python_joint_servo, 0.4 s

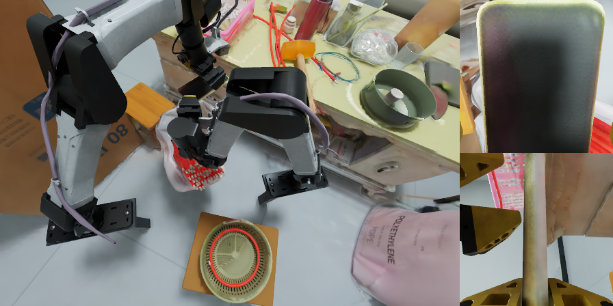R joints 67 124 45 72 76 96, 296 -7 381, 99 -16 -4, -4 -2 -100, 13. L joints -43 136 135 -76 5 13, 361 -59 410, 10 -21 -97, -83 -55 3, 93. Camera -88 -4 839, 37 -17 -91, -21 -97 10
right.servo_j([1.171, 2.169, 0.778, 1.250, 1.330, 1.678])
right.gripper.move(0.013)
left.servo_j([-0.758, 2.380, 2.353, -1.328, 0.091, 0.220])
left.gripper.move(0.093)

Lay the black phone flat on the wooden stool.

right.servo_j([1.171, 2.169, 0.778, 1.250, 1.327, 1.678])
right.gripper.move(0.000)
left.servo_j([-0.761, 2.361, 2.254, -1.272, 0.089, 0.235])
left.gripper.move(0.094)
